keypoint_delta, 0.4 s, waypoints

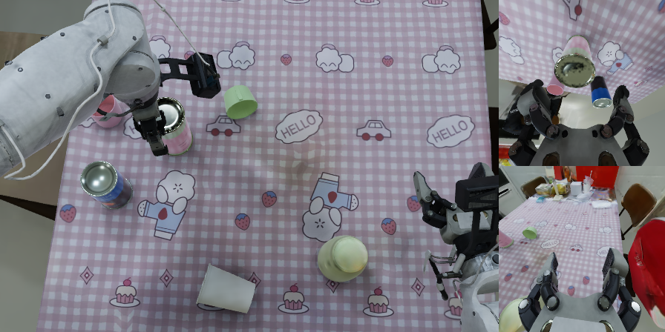R 307 724 201, -13 26 96, 99 0 13, 88. L -165 779 309, 0 100 0, 26 0 -97, 115. Camera 924, 0 96 28, 100 0 0

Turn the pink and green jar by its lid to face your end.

R500500500495500499504500501 L513499512508500499493499504
